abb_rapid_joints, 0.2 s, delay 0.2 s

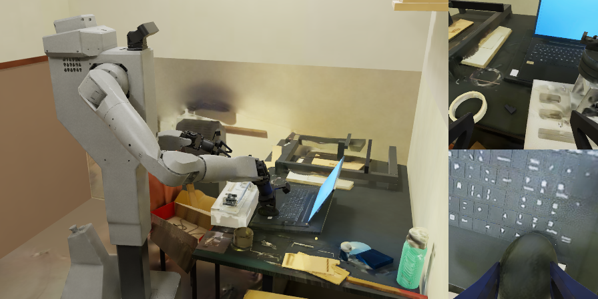R joints -51 -29 77 75 -117 -28 -49, 667 -57 66, 34 16 -93, -6 -98 -19, 44. L joints -30 3 3 -127 3 26 1, 453 238 201, 94 -1 -34, -1 -100 0, 89. Camera 608 -1698 933, -9 94 -34, 100 9 0
T_ROB_R: MoveAbsJ [-51.1,-29.4,76.7,75.2,-117.4,-28.4,-48.5], vmax, fine, tool0;
T_ROB_R: g_MoveTo 43.9;
T_ROB_L: MoveAbsJ [-30.2,2.8,2.6,-126.5,3.4,26.1,0.7], vmax, fine, tool0;
T_ROB_L: g_MoveTo 89.2;

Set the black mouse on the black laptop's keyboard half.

T_ROB_R: MoveAbsJ [-51.5,-28.9,77.9,73.8,-116.9,-27.8,-47.1], vmax, fine, tool0;
T_ROB_R: g_MoveTo 38.7;
T_ROB_L: MoveAbsJ [-30.2,2.9,2.8,-126.7,3.5,26.3,0.7], vmax, fine, tool0;
